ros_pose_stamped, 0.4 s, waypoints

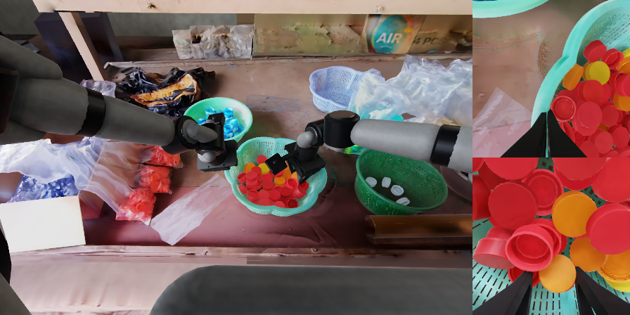R 498 -114 37, 0 0 -100, 91 42 0, 37. L 501 87 86, 46 -31 -83, -11 -95 30, 1. Base. Camera 62 59 564, 69 1 -72, 2 -100 0
right_pose: {position: {x: 0.4983, y: -0.1138, z: 0.0368}, orientation: {x: 0.539, y: 0.842, z: 0.002, w: 0.001}}
right_gripper: {position: 0.0372}
left_pose: {position: {x: 0.5008, y: 0.0866, z: 0.0861}, orientation: {x: 0.957, y: -0.017, z: 0.243, w: 0.160}}
left_gripper: {position: 0.0007}
base: {forward: 0.0000, left: 0.0000, turn_left: 0.000}

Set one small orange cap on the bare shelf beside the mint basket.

right_pose: {position: {x: 0.4982, y: -0.1135, z: 0.0359}, orientation: {x: 0.539, y: 0.842, z: 0.002, w: 0.001}}
right_gripper: {position: 0.0281}
left_pose: {position: {x: 0.5010, y: 0.0866, z: 0.0861}, orientation: {x: 0.957, y: -0.017, z: 0.243, w: 0.160}}
left_gripper: {position: 0.0000}
base: {forward: -0.0001, left: 0.0000, turn_left: 0.000}
